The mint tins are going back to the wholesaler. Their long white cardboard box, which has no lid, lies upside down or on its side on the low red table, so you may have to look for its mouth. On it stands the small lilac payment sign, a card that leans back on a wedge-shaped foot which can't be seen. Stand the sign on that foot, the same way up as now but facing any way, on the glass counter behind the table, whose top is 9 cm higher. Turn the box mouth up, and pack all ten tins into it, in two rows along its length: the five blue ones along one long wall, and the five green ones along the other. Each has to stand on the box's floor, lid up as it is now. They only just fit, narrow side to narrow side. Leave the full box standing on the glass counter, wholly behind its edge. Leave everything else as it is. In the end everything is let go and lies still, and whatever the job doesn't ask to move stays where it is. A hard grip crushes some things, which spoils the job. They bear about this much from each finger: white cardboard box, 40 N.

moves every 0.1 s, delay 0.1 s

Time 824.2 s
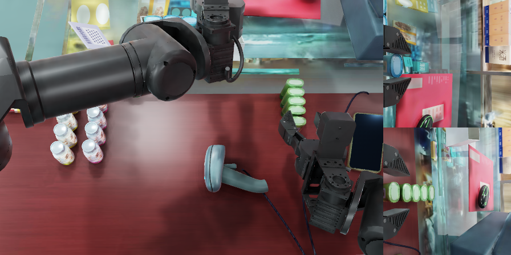C569 R569690331505558582600500494055e633628232 L520661384501558582600499500040e444608286

L498517500
L498515501
L498517500e499515499
L499511500e499513499
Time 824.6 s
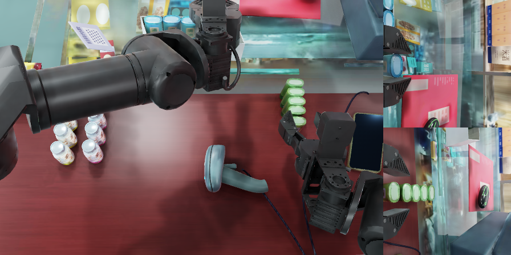C569 R569690331505558582600500494055e633628232 L520667384500557582600500500040e445612286

L498509500
L496507502
L496507502
L497505502
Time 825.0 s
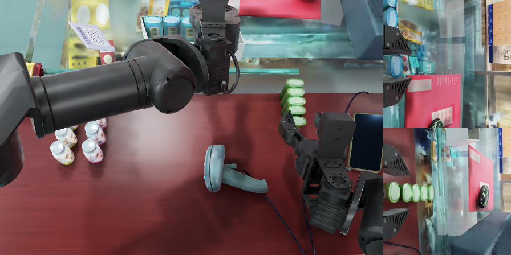C569 R569690331505558582600500494055e633628232 L519670384501558582600499500040e445615285

L496505502
L496506502
L496507502
L496507502
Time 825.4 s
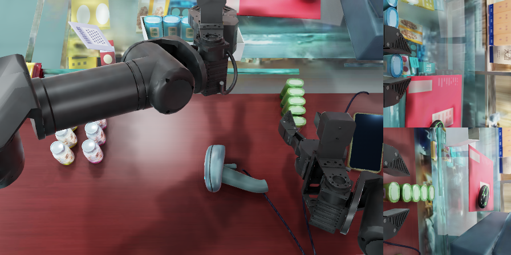C569 R569690331505558582600500494055e633628232 L519672384501558582600499500040e445616285

L497504502e498508499
L498502501e498506499
L498501500
hold
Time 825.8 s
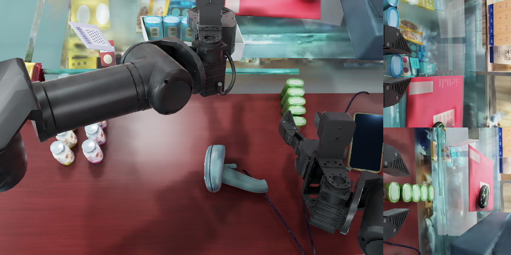C569 R569690331505558582600500494055e633628232 L518673385501558582600500500040e445618285

hold
hold
hold
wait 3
L500500500500500500518
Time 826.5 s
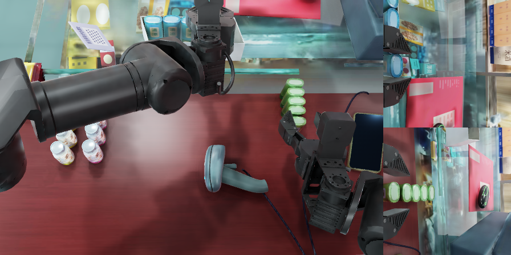C569 R569690331505558582600500494055e633628232 L518673385500558582600500500040e444618285

L500500500500500500518
L500500500500500500514
L500500500500500500506
hold
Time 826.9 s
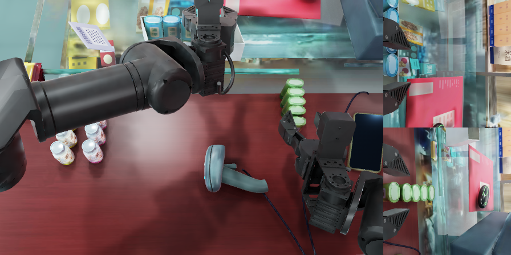C569 R569690331505558582600500494055e633628232 L518673385500558582600500500056e444618285

hold
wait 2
L496493492
L492485485
L486483480501501500500
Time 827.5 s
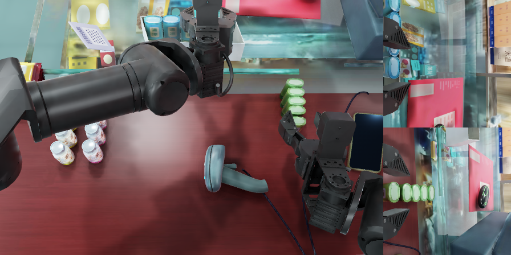C569 R569690331505558582600500494055e633628232 L515670382499558581600500501056e440617285

L482486478502501500500
L477493478503500500500
L478497478504500500500
L476503478504500500500
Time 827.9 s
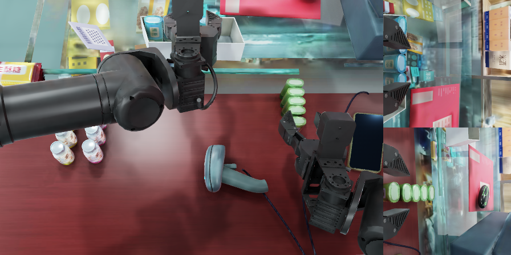C569 R569690331505558582600500494055e633628232 L506665374499554584600500501056e427616283

L475507477503500500500
L474510478503500500500
L474510479503500500500
L474514480503500501500
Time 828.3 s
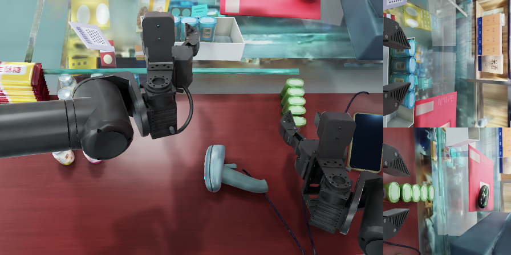C569 R569690331505558582600500494055e633628232 L495667366499548588600499502056e416618278

L474515481503500501500
L474519482502499500500
L474520483502499500500
L477524484503500500500
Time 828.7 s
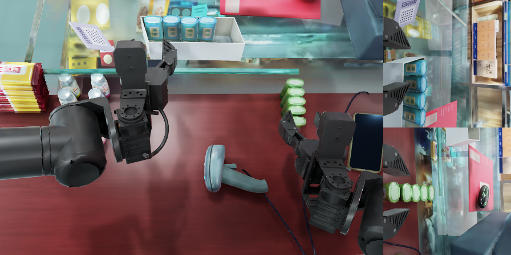C569 R569690331505558582600500494055e633628232 L484671360497543590600499503056e407622273

L477526485503500500500
L487520490
L491519494
L492518496
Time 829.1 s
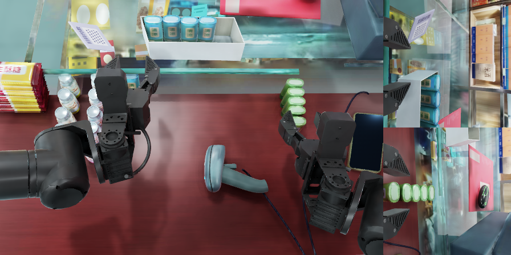C569 R569690331505558582600500494055e633628232 L478678357498540592600499503056e402626268

L488522495
L492514496
L496512498
L498512500
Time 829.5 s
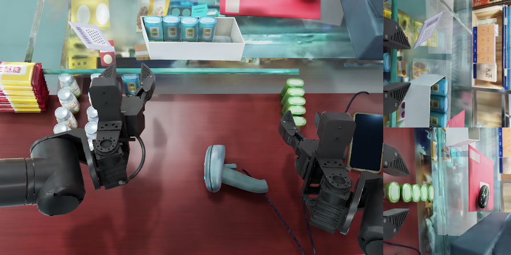C569 R569690331505558582600500494055e633628232 L475684355498541591600499503056e401628267

L497514499
L499511499
L499510499
L500509499
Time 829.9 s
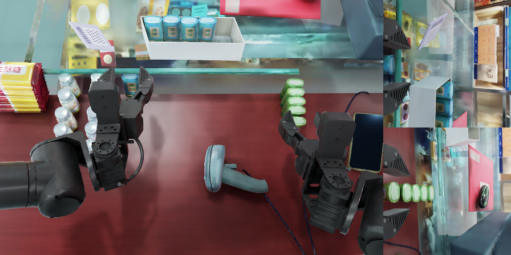C569 R569690331505558582600500494055e633628232 L474688356497541591600499503056e401630267

L499509499
L499509499
L499507499
L501505499
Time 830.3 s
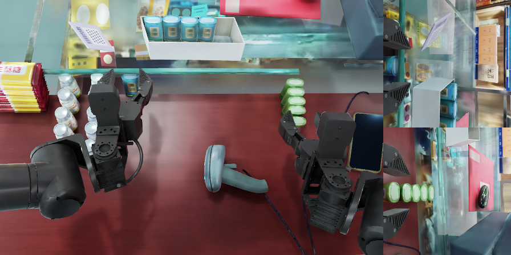C569 R569690331505558582600500494055e633628232 L473690355497541591600499504056e402631266

L501503499
L501502499
L501502499
L501502499
L501502499
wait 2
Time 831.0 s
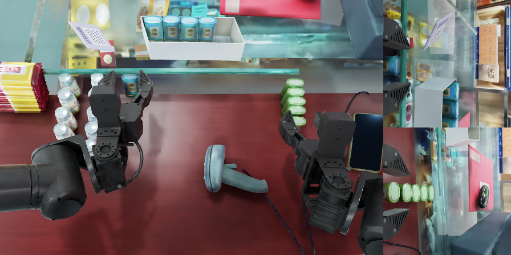C569 R569690331505558582600500494055e633628232 L473691355497541591600499503056e402631266

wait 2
L500505503
L499509505
L499511506
L499510505
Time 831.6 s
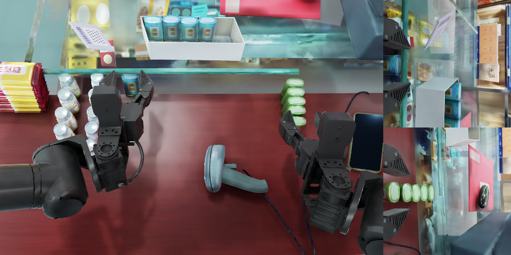C569 R569690331505558582600500494055e633628232 L473693357498541591600499503056e403632267

L499508504
L499504502
L500504502500501500500
L500505503
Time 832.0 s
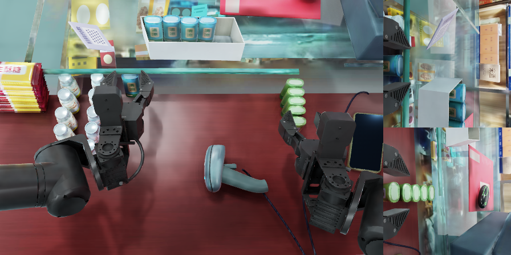C569 R569690331505558582600500494055e633628232 L474696358498541591600499502056e404634267

L498506503
L499506503
L500504502500500500474
L500501501500500500474
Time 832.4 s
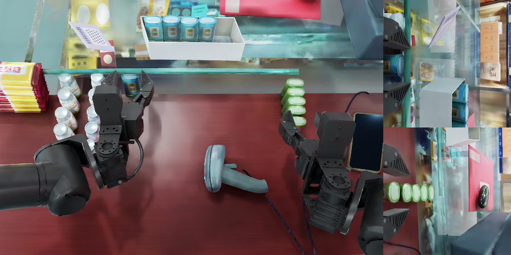C569 R569690331505558582600500494055e633628232 L473698359499541591600499502051e405634267

L500500500500500500480
L499500500500500500492
L499500500500500500492
L500500500500500500492
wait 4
L502490494
L503479488
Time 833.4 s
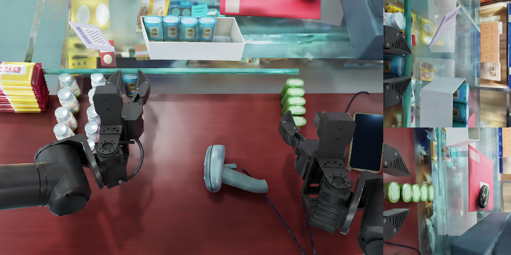C569 R569690331505558582600500494055e633628232 L473697358498541591600500502039e404633267

L511464485
L517456484
L527451489502501499490
L533449494503501499490
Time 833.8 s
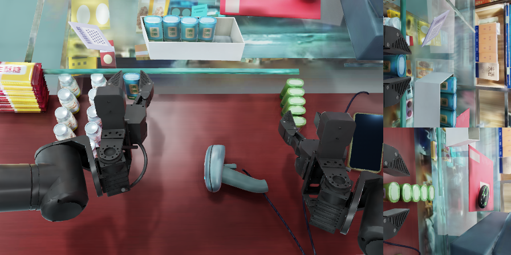C569 R569690331505558582600500494055e633628232 L478683352497541591600500503039e403628269

L537454500504501499490
L538459504505502499490
L533468508504501500490
L528473510503500500490
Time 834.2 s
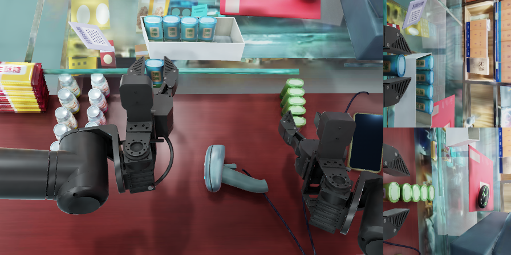C569 R569690331505558582600500494055e633628232 L493668352499537593600500501039e410624274

L527476512503500500490
L528477513504501499490
L528479514504501499490
L527482515503500500490
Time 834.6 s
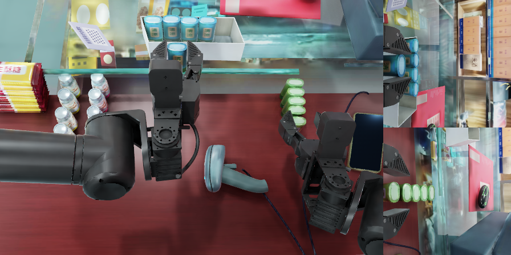C569 R569690331505558582600500494055e633628232 L504660357500533594600499500039e420622279

L527483518503500500490
L526483519503500500490
L525486521503500500490
L526488522503500499490
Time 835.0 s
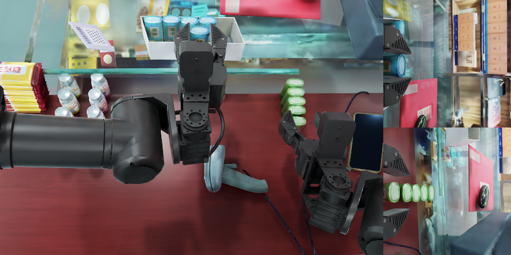C569 R569690331505558582600500494055e633628232 L515655364501530595600500499039e430621283

L522491522
L518494520
L513496517501500500490
L507498510
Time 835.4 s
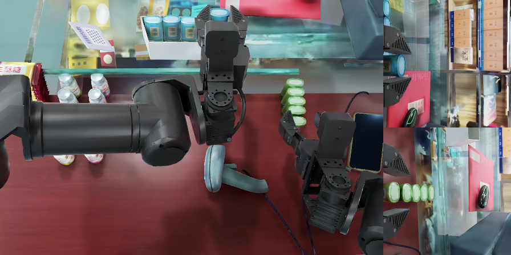C569 R569690331505558582600500494055e633628232 L523653371501528596600499499039e439621284

L505499508
L507500508
L507499508
L505499507
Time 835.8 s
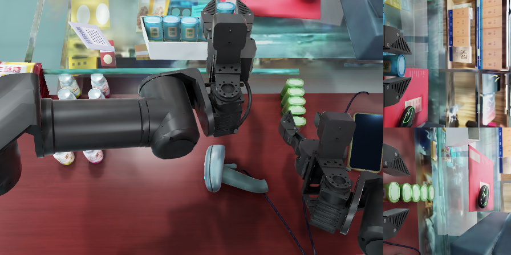C569 R569690331505558582600500494055e633628232 L525653374501528596600500499039e442621285

L504499506e506507499
L505499506e506508499
L504500506
L505498506
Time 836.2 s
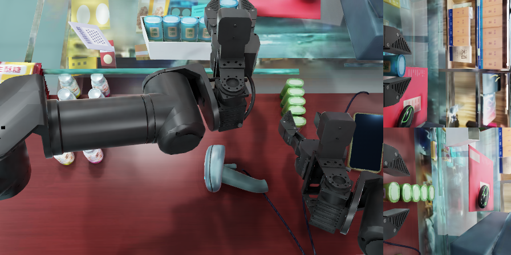C569 R569690331505558582600500494055e633628232 L527654377501528596600500499039e445623284

L503498504
L502499501
hold
hold
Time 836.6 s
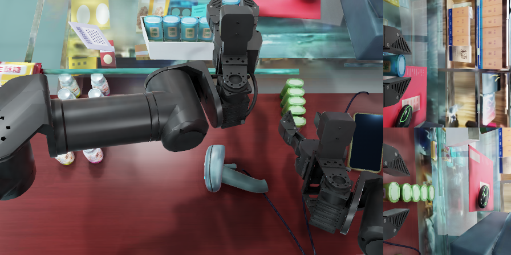C569 R569690331505558582600500494055e633628232 L528653378501528596600499499039e446623284

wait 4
L500505501
L500511501
L499519500
L499525499
L499527500
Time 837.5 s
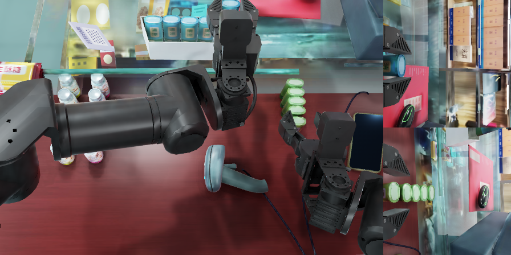C569 R569690331505558582600500494055e633628232 L528659378501528596600499499039e447626283

L500524500
L499517500e504515495
L500513502e503514496
L500512504
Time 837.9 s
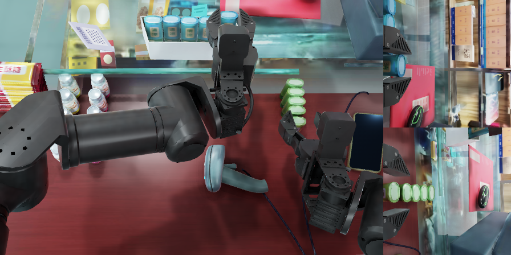C569 R569690331505558582600500494055e633628232 L528667378501528596600499499039e449631282

L499507503
L500505503
L500504505
L500505505
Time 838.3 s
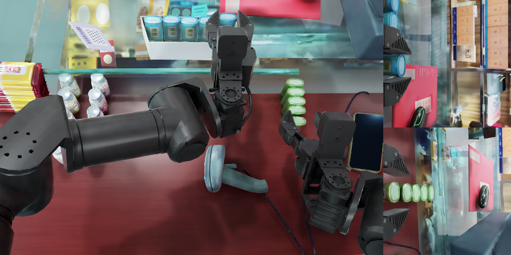C569 R569690331505558582600500494055e633628232 L528670380501528596600499499039e450633281

L500505504
L500505504
L500505504
L499503503e502509497
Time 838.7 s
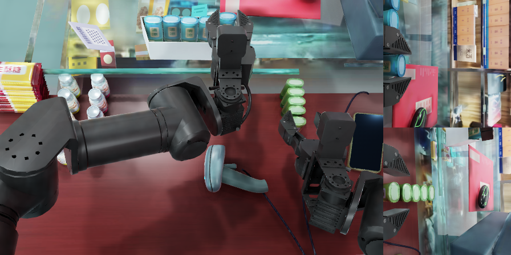C569 R569690331505558582600500494055e633628232 L528671382501528596600499499039e451635281

L500502501e501508497
L499502500
hold
hold
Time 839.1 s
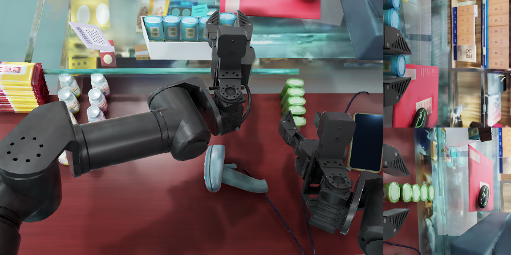C569 R569690331505558582600500494055e633628232 L528672382501528596600499499039e451636280

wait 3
L500500500501500500519
L501500500501500500519
L501501500500500500515
L500501500500500500506
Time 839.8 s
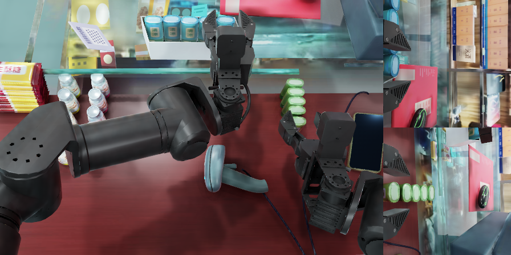C569 R569690331505558582600500494055e633628232 L528672382501527596600499499055e451636280

hold
hold
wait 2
L495491494499500500500
L490482489
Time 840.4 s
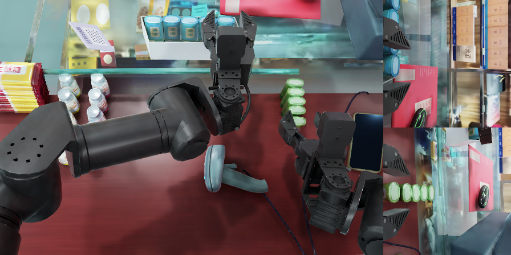C569 R569690331505558582600500494055e633628232 L527672381500528596600499500056e449635280

L484477486497500500500
L480479484495500500500
L476482483495500499500
L475485483496500499500
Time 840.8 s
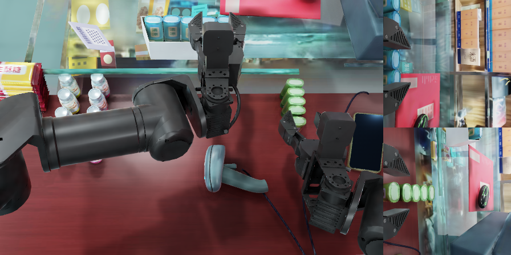C569 R569690331505558582600500494055e633628232 L518665375499534594600500501056e437631281

L474489484496501500500
L473490484496501500500
L471490484496500500500
L472491484496500499500
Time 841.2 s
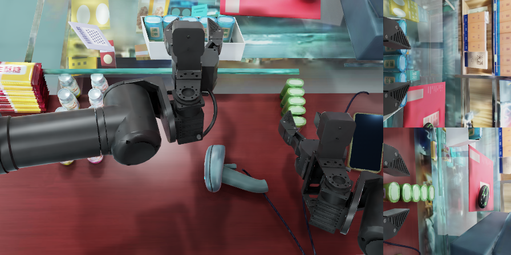C569 R569690331505558582600500494055e633628232 L506663368499541591600500501056e423627279

L472492485497500499500
L471494485497500500500
L471495484497500500500
L471494485497500500500
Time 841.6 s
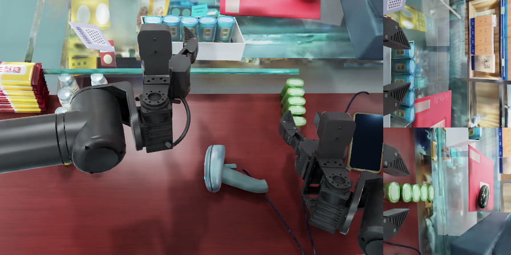C569 R569690331505558582600500494055e633628232 L494661362499545589600500501056e411624274

L471495485496500500500
L471495485497500500500
L470496485497500500500
L471498485497501500500
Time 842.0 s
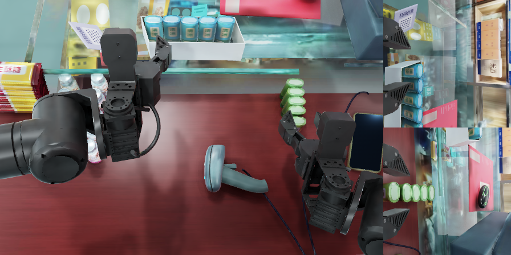C569 R569690331505558582600500494055e633628232 L481661356499551586600500502056e399621267

L470496486497500499500
L470497486496500499500
L470497486497500500500
L470498486498500500500
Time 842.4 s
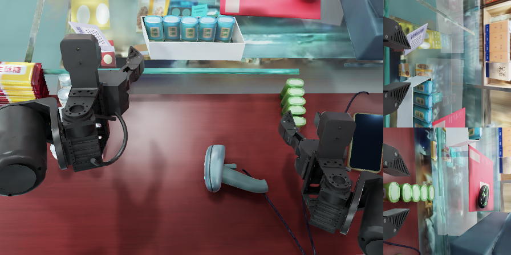C569 R569690331505558582600500494055e633628232 L468662350499555583600500502056e390619258

L483498492
L485498493
L484499492499500500500
L480500492
